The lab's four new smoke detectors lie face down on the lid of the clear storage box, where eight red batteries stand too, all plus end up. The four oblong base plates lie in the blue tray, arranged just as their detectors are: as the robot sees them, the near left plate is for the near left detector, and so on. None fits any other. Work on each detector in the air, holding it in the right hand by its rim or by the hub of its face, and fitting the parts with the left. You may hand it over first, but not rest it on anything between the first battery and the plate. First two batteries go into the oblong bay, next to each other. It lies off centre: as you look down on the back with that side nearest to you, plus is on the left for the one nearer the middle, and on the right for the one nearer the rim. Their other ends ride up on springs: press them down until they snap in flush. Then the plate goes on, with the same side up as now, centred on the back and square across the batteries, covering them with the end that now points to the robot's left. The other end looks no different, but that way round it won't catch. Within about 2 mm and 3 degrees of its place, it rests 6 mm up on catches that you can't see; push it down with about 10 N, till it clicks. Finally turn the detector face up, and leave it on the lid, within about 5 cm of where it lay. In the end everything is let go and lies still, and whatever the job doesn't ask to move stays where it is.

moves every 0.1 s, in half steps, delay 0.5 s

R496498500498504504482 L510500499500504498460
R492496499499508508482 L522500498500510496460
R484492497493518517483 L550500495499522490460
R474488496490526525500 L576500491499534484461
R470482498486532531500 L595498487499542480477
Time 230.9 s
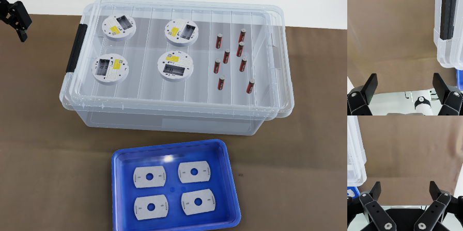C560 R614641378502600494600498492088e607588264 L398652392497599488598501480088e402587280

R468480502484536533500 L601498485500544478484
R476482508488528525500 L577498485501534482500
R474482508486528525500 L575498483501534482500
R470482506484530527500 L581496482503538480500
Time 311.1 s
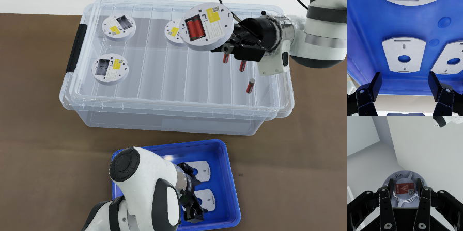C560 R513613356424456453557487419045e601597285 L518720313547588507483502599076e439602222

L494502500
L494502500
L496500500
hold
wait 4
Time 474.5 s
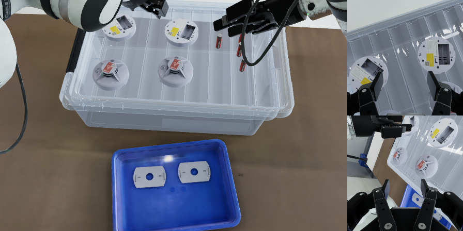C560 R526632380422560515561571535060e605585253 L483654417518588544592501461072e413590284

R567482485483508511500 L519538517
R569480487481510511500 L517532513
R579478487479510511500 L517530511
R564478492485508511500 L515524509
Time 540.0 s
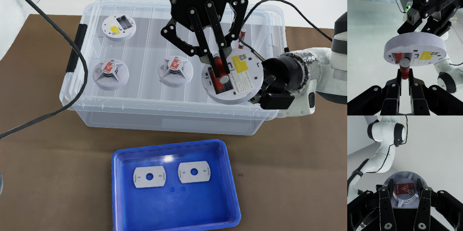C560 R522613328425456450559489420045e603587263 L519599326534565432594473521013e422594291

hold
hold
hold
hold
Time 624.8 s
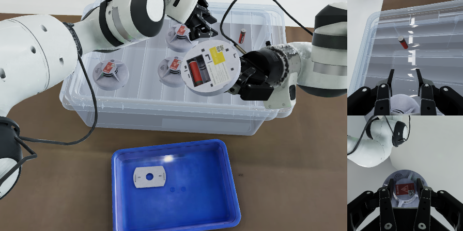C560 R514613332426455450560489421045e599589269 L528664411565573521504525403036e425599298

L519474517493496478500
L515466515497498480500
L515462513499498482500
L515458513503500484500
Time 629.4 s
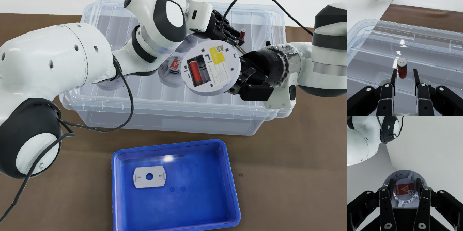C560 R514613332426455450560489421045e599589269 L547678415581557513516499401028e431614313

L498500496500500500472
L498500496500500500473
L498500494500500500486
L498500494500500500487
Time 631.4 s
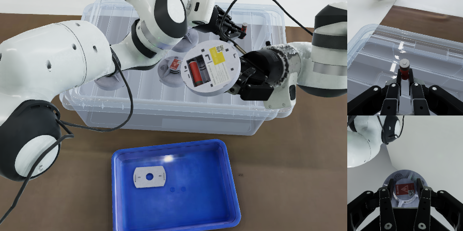C560 R514613332426455450560489421045e599589269 L547671415580558513520494402013e431612311

L424474413468496508490
L441478432476498506490
L441476430476498506490
L443474428474496506490
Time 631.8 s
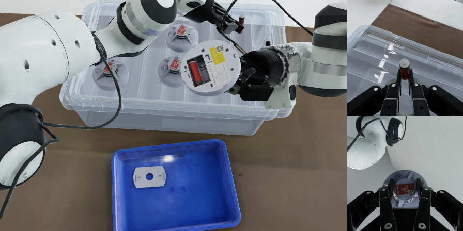C560 R514613332426455450560489421045e599589269 L542661408580560506523479405013e428605305

L438470420470494506490
L449474435478496504490
L445472432478496504490
L443470428476496504490
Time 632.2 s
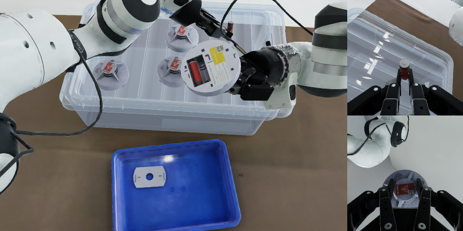C560 R514613332426455450560489421045e599589269 L533657398577563500527467409013e422598297

L438466418472494506490
L451470435478496504490
L449468433478496504490
L447470427476494506490
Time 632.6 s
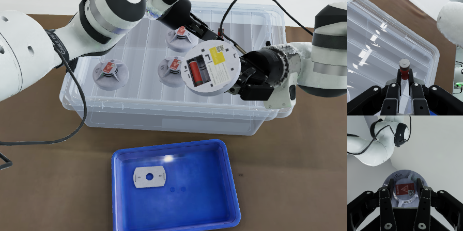C560 R514613332426455450560489421045e599589269 L527654390576565495530459414013e419593291

L440468420472494506490
L454472437478496505490
L449470433478496505490
L447470429476494508490
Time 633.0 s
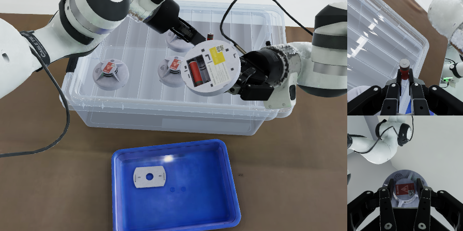C560 R514613332426455450560489421045e599589269 L519650380574567490535450421013e415589282

L440468420472494508490
L450474437480496507490
L447472435481496509490
L443472430479494509490
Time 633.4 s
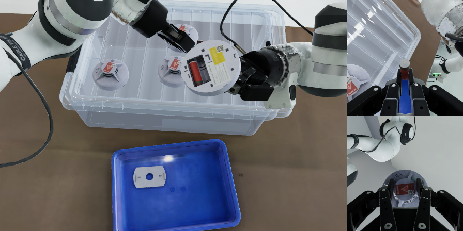C560 R514613332426455450560489421045e599589269 L513646373572567485538443427013e412587276

L436470420475494512490
L448478437483496511490
L443476436483496513490
L443476430481494513490
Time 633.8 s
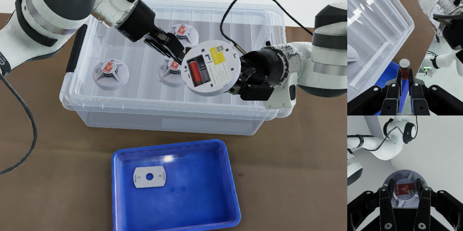C560 R514613332426455450560489421045e599589269 L506642363571567479543436436013e409585268

L435472422477494516490
L446478440483496513490
L444476438483496513490
L441476432481494515490
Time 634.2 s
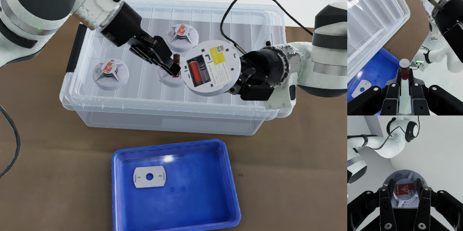C560 R514613332426455450560489421045e599589269 L500638356569567475547431444013e407585262

L437474422477494516490
L448478439483494513490
L445476436483494515490
L441476432481494517490
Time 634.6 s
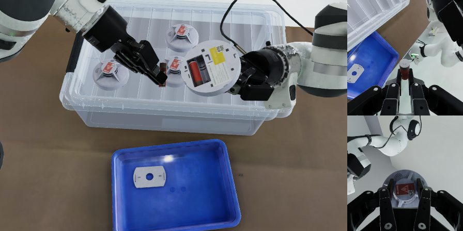C560 R514613332426455450560489421045e599589269 L493634347567568470552429453013e405584256

L435472422477494518490
L448478441485494513490
L456462443481492517490
L464446440475490522490
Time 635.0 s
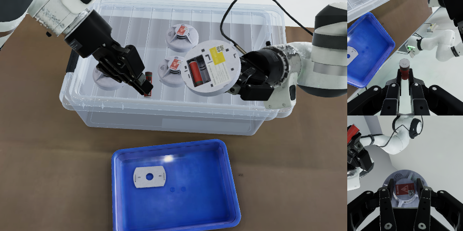C560 R514613332426455450560489421045e599589269 L486630339564568465557427462013e403585250

L491416455470490528490
L514390475468490530490
L540374497468490532490
L561368514466492532490
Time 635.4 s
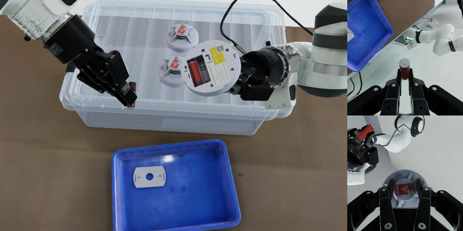C560 R514613332426455450560489421045e599589269 L480626330562568461562427472013e401585244

L580390527464494533490
L591410534462496531490
L597446537462496531490
L593472536464498527490
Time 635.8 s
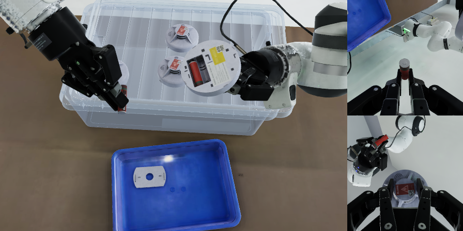C560 R514613332426455450560489421045e599589269 L479615322558569455572432487013e401586244

L576486529471500522490
L562492522475500518490
L549490517481500515490
L539490511483500515490
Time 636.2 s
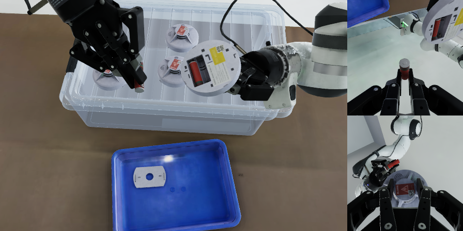C560 R514613332426455450560489421045e599589269 L489600323551570450582443504013e405585256

L533488508487502513490
L527490508489502511490
L519492509491504509490
L517494509493504509490
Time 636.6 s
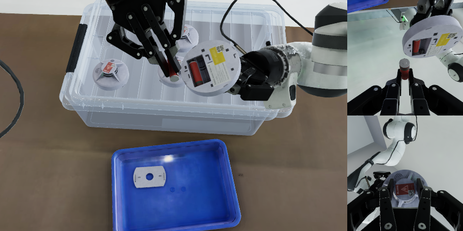C560 R514613332426455450560489421045e599589269 L501600327545568442588454514013e411586272

L515496509493504509490
L517496509493502511490
L515498507493502511490
L509498507495504508490
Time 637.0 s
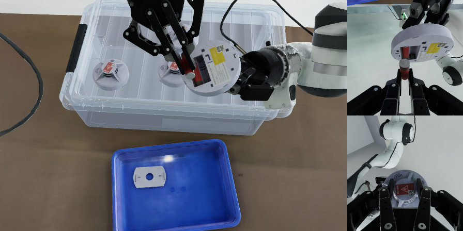C560 R514613332426455450560489421045e599589269 L507600328543567439590460518013e414588278

L503498508496504506490
L498496506498506504490
L496496506498504504490
L496496504498504504490
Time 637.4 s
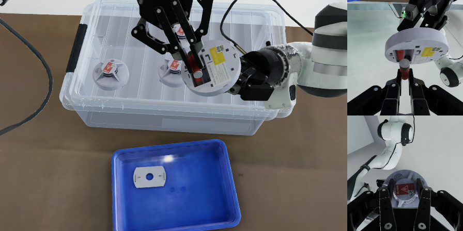C560 R514613332426455450560489421045e599589269 L509600328542566437590462520013e415589281

L496496504498504504490
L496498506
L498498506
L498498506
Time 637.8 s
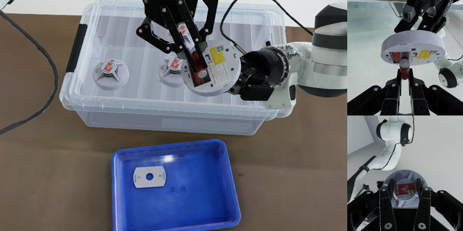C560 R514613332426455450560489421045e599589269 L511600329541565436591463521013e416590283

L498498502
hold
hold
hold
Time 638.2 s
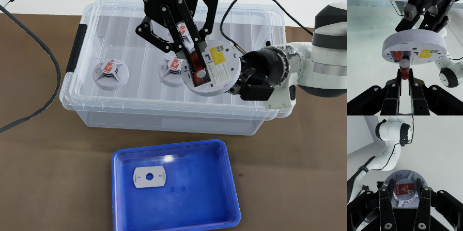C560 R514613332426455450560489421045e599589269 L510600329539565435591465520013e417590284

hold
hold
L502506496
L504514496
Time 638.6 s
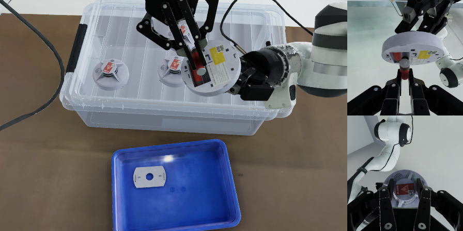C560 R514613332426455450560489421045e599589269 L510599330539566435592465519013e417591286

L506518496
L508522497
L508522499
L508520501
L508516505
L507512508
L507510510
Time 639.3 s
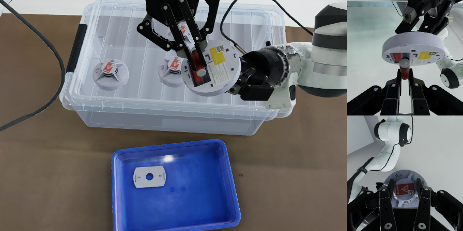C560 R514613332426455450560489421045e599589269 L510600329538566435592466519013e417591286

L505508512
L507508512
L507508512
L507508510
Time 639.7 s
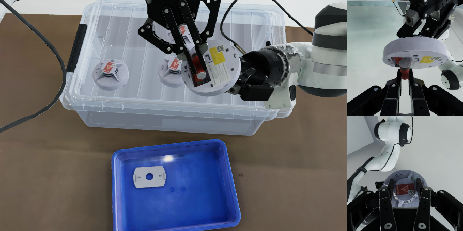C560 R514613332426455450560489421045e599589269 L511602329537566434592467519013e417591286

L507508510
L507508510502500496514
L505508508502500496513
L502506506500502496513
L500504502500502498505
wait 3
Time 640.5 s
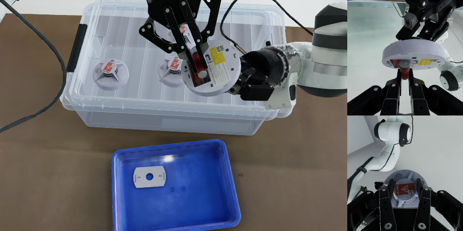C560 R514613332426455450560489421045e599589269 L511602330538566435592467520017e417591286

hold
hold
hold
hold
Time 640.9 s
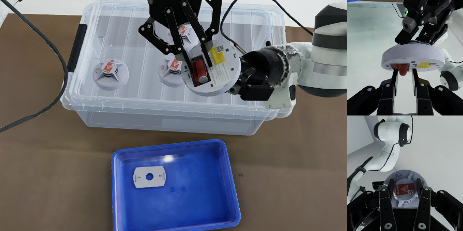C560 R514613332426455450560489421045e599589269 L511603331538566435592466519026e417591286

L496488494
L493478490
L492476476
L494474464
L495478462
L498484464
L502492470496498500474
L502496476496498500474
L507502479496498500475
L509504483496498498491
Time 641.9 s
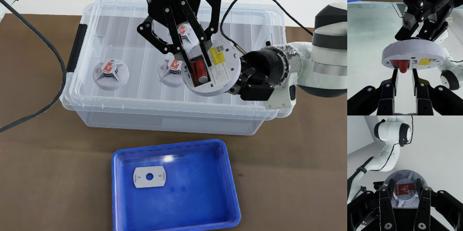C560 R514613332426455450560489421045e599589269 L511601330538566436592465518026e417591285

L511508485
L513512487
L513508487
L513510487
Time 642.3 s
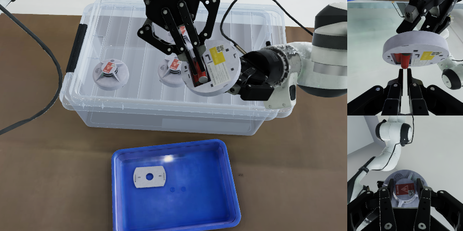C560 R514613332426455450560489421045e599589269 L510601328538567436592466518004e417590284

L515514489
L515516489
R498496500 L517518491
R498496500 L515516491
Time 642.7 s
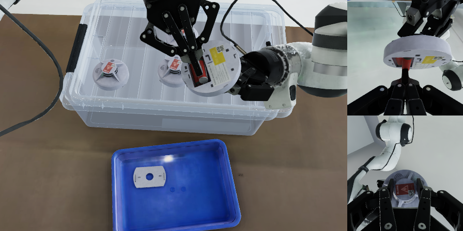C560 R514613332426455450560489421045e599589269 L510603328538566435592466519000e417590284

R498494500 L515514491
R498494500 L515514491
R498494500 L515514491
R498494500 L515514491
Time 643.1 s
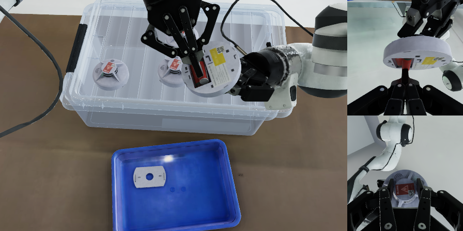C560 R514614332426456450560488421045e599589269 L511603328538566435592466519000e416590283

R498494500 L515514491
R498494500 L513512491
R498496502 L511508489
R500496504 L507504491
R500496504 L507504491
R500496504 L508504493
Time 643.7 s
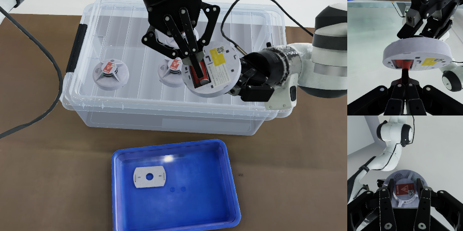C560 R514614332426456450560489421045e599589269 L511604328538566435592465519000e416590283

R500496504 L508504493
R500496504 L508504493
R500496504 L508504493
R500496504 L508504493
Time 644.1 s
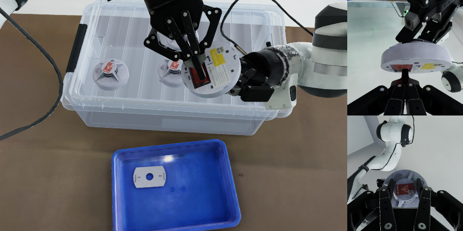C560 R514614332426456450560489421045e599589269 L512605328539565435592465520000e416589282

R500496504 L508504493
R500498504 L508504493
R500498504 L508506493
L508506493
L503496492
L499488490
L489470487502502500500
L479454485504504498500
R500506500 L459452483511510491500
R502512498 L441454482519514485500
R502518498 L425466483527518480500
R502520498 L413478482532520476500
R504520500 L408502478536524475500
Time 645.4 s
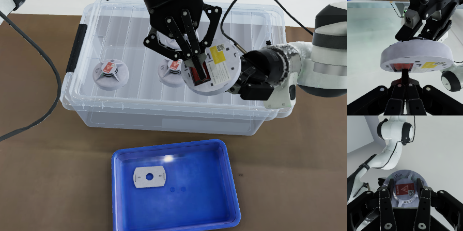C560 R514612333426454450560490421045e599589269 L512603327539566436591464519000e416589281

R504520504 L408522474539524477500
R507516510 L418548476539524479540
R509512513 L428568479539522481540
R507508512 L447562482529516486540
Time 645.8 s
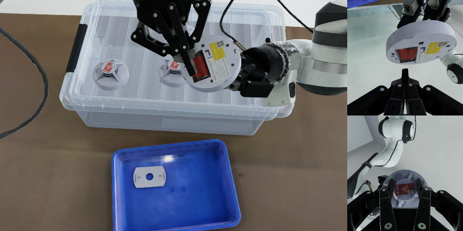C560 R513611333427454450560490421045e599589269 L507599326541568439589455509000e414588277

R507504516 L451568483529514488540
R507502520 L451572485531516488540
R507500520 L455564489529514488536
R508500524 L459568491529516488522
